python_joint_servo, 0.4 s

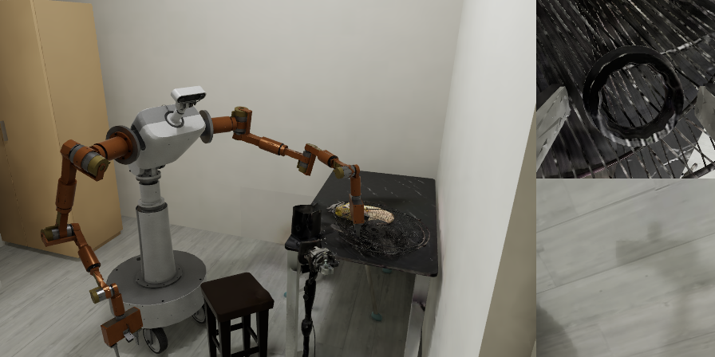R joints 116 -89 -68 -78 11 52 -8, 392 -428 -340, 12 0 -99, 1 -100 0, 84. L joints -34 60 -16 -41 -72 82 -63, 989 399 86, 12 0 -99, 58 -81 7, 57. Base. Camera 1726 -1079 920, -61 72 -34, 76 65 0
right.servo_j([2.023, -1.553, -1.194, -1.370, 0.186, 0.913, -0.148])
right.gripper.move(0.084)
left.servo_j([-0.590, 1.045, -0.283, -0.712, -1.255, 1.423, -1.107])
left.gripper.move(0.057)
base.move(0.000, 0.000, 0.000)

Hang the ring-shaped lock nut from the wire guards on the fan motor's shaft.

left.servo_j([-0.596, 1.039, -0.285, -0.732, -1.256, 1.438, -1.114])
left.gripper.move(0.025)
